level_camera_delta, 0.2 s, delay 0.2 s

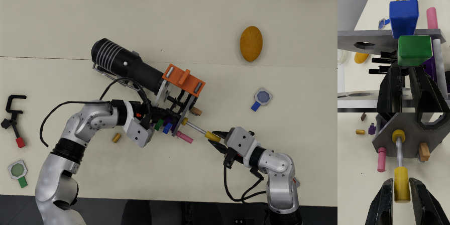R 112 733 123, -74 49 46, 51 -2 86, 16. L -10 723 178, 86 49 11, -35 74 -58, 8. Camera 840, 0 97 25, 100 0 0

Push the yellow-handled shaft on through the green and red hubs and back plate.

R493501504500499501484 L500500500500500500492
